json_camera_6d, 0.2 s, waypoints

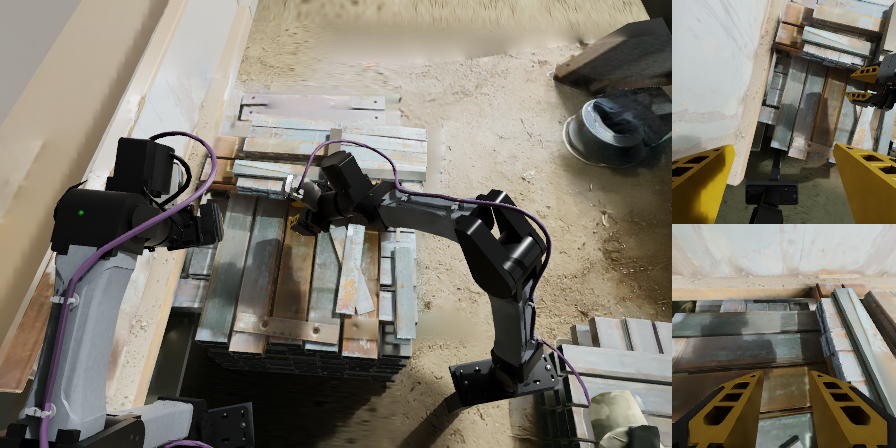R -92 -23 917, -79 14 59, 16 -89 43, 42. L -258 10 682, -9 6 99, 98 -15 10, 93. Camera 889, 0 -50 -86
{"right": {"position": [-0.092, -0.023, 0.917], "rotation": [-0.587, -0.437, -0.681, 0.164, -0.889, 0.428], "gripper": 0.042}, "left": {"position": [-0.258, 0.010, 0.682], "rotation": [-0.153, -0.987, 0.050, 0.984, -0.148, 0.099], "gripper": 0.093}}

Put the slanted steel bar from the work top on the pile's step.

{"right": {"position": [-0.063, -0.014, 0.897], "rotation": [-0.490, -0.622, -0.611, 0.536, -0.767, 0.352], "gripper": 0.036}, "left": {"position": [-0.258, 0.010, 0.682], "rotation": [-0.153, -0.987, 0.050, 0.984, -0.147, 0.098], "gripper": 0.093}}
